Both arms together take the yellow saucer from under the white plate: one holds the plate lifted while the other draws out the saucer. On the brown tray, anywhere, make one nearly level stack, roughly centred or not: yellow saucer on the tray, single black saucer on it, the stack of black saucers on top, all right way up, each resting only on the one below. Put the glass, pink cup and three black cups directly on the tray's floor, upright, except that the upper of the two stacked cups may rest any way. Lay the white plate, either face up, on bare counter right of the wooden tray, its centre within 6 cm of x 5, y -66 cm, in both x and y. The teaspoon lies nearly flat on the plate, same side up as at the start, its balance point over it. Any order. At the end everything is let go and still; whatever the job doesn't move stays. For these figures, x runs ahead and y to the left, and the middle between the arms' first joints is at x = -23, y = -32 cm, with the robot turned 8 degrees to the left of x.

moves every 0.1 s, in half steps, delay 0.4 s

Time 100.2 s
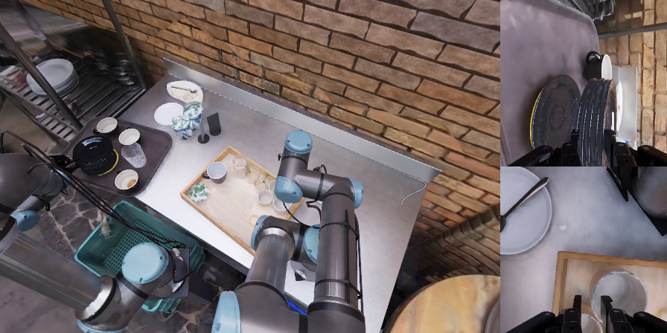C559 R535730356500600499446499416024 L326729393547544576523410538032

L500518500
L500516500500500500514
L502516501500500500510
L502512501500500500510
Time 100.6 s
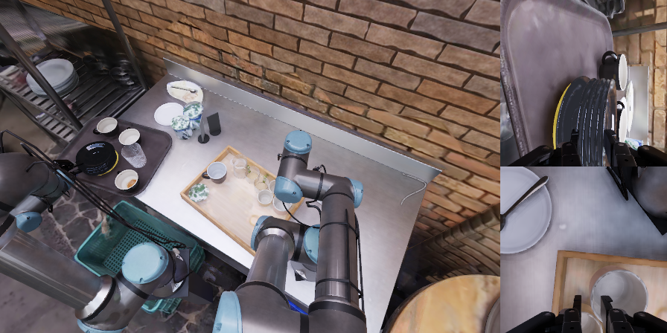C559 R534730357500600499446499416024 L324737392547547575525412540032

L502510499501500498510
L502510499501500498510
L502506499
L502504499
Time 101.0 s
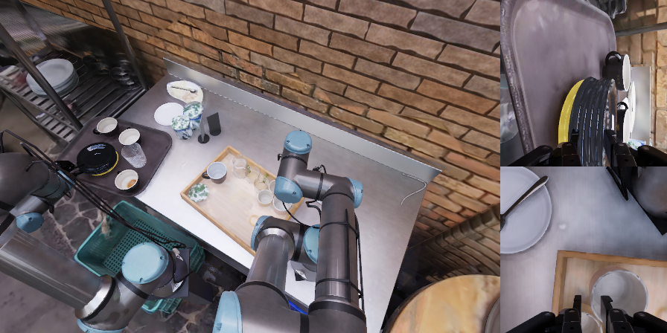C559 R534731357500600499446499416024 L324738392547547575525412540032

L502504499
L502504499
hold
hold
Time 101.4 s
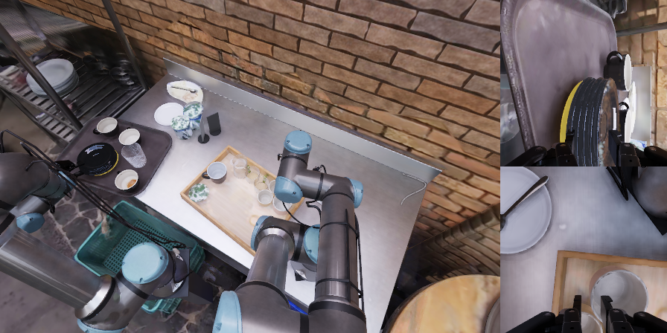C559 R535731357500600499446499416024 L324739393547547575525412540042

hold
hold
hold
hold
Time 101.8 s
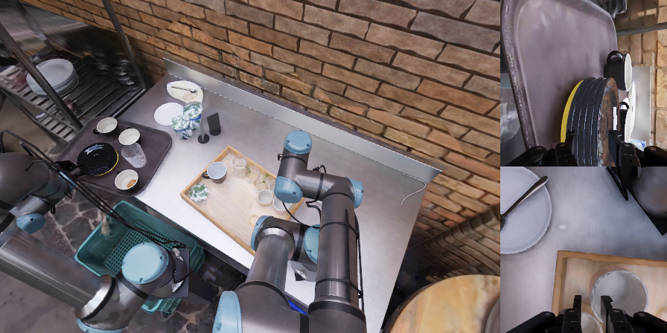C559 R535731357500600499446499416024 L325739392547547575525412540042

R501506498 L494498492
R499514496 L490496485
R499524496 L483494474
R499532496 L476490468
R499538496 L475480466498500501500
R499540498 L473470463
R499538498 L474440461492500506500
R499536498 L474414461490500507500
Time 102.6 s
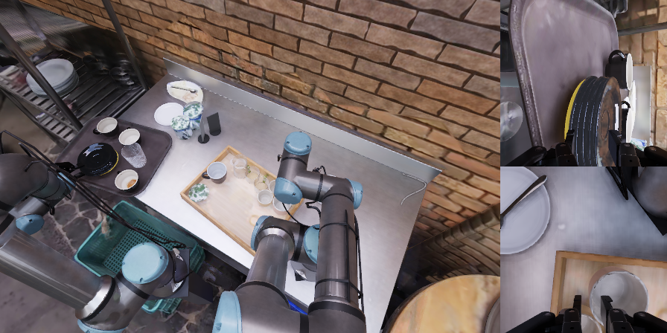C559 R534732356500600499446499416024 L324740391547547575525412540042

R498526499 L478390467490500507500
R500518500 L481372474490500507500
R500510500499500502476 L487384482494500507500
R500504500499500502476 L493402490
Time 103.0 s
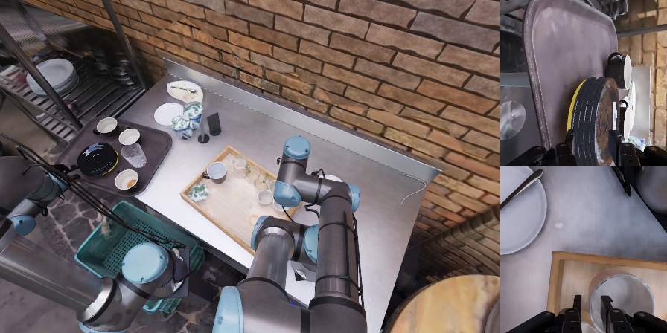C559 R534736356500600499446499416024 L321736386547548574525412541042

R500502500499500502476 L496432493
R500500500 L497458495
R501488498500500500486 L499476498
R501478498500500500494 L498486499
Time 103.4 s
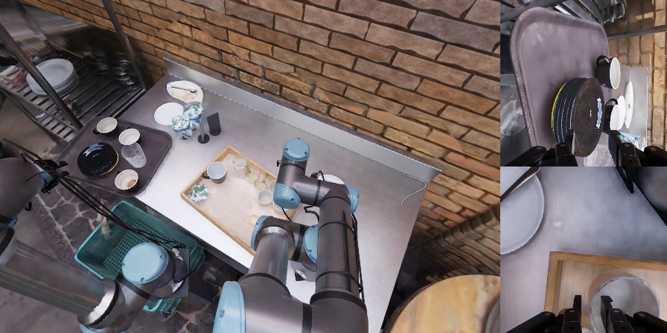C559 R534739356500600499446499416024 L319721383546552572528415544042

R504458501500500500494 L498492499
R509440505500500500494 L498494499
R514416508
R520398510
